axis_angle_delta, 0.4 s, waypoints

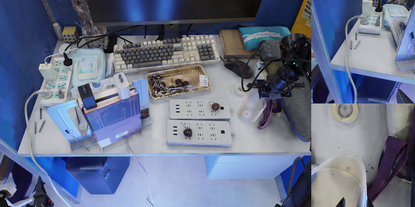R 385 -436 106, 19 -1 -98, -18 -98 -3, 24. L 241 303 117, 96 2 -27, 2 -100 1, 88. Camera 12 -10 718, 56 -10 -82, -19 -98 -1

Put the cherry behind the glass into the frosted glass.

right position: 1.9 9.8 1.3; rotation: 0.06 1.00 -0.05 8.1; gripper: 4.3
left position: 0.0 0.0 0.0
